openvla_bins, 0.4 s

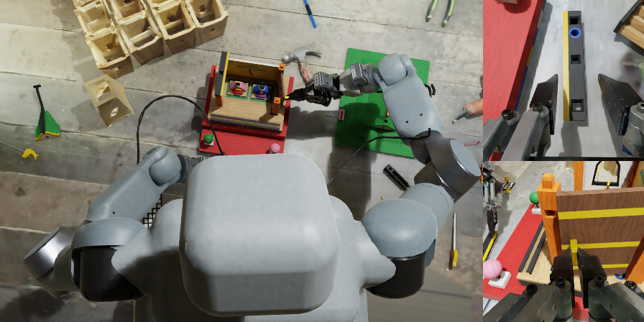R 131 -177 1441, -87 16 47, -9 -98 17, 6. L -6 43 1521, 67 10 74, 4 99 -16, 36. Camera 1544, 0 -17 -99

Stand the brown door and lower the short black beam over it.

128 128 128 128 128 128 0 135 128 131 128 123 129 95
